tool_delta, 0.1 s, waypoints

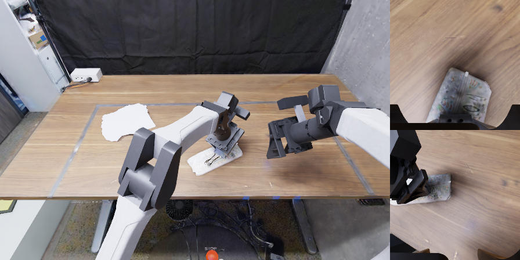R 256 516 388, -38 81 44, 89 20 40, 72. L 93 606 474, 33 87 35, 74 -1 -67, 49. Camera 633, -1 72 69, 100 1 0

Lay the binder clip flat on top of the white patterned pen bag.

R500499499500499499501 L501499501501501499519
